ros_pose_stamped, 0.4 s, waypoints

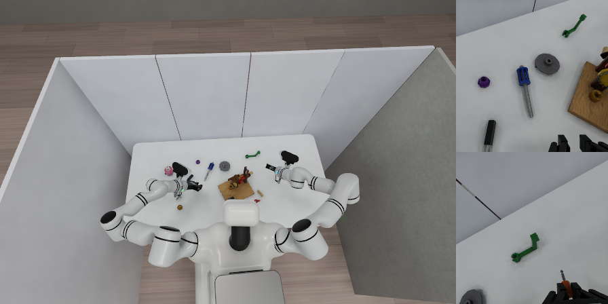R 442 -227 131, 56 18 -81, -24 -90 -37, 11. L 349 171 130, 32 -45 -83, -60 -78 19, 21. Camera -120 43 1356, 48 -3 -88, -4 -100 1
right_pose: {position: {x: 0.4423, y: -0.2266, z: 0.1313}, orientation: {x: -0.935, y: 0.173, z: -0.272, w: 0.147}}
right_gripper: {position: 0.0108}
left_pose: {position: {x: 0.3490, y: 0.1713, z: 0.1300}, orientation: {x: 0.915, y: -0.284, z: 0.229, w: 0.175}}
left_gripper: {position: 0.0212}

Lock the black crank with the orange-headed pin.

right_pose: {position: {x: 0.4013, y: -0.2021, z: 0.1587}, orientation: {x: -0.912, y: 0.303, z: -0.134, w: 0.240}}
right_gripper: {position: 0.0000}
left_pose: {position: {x: 0.3404, y: 0.2490, z: 0.1127}, orientation: {x: 0.978, y: -0.139, z: 0.126, w: 0.087}}
left_gripper: {position: 0.0202}
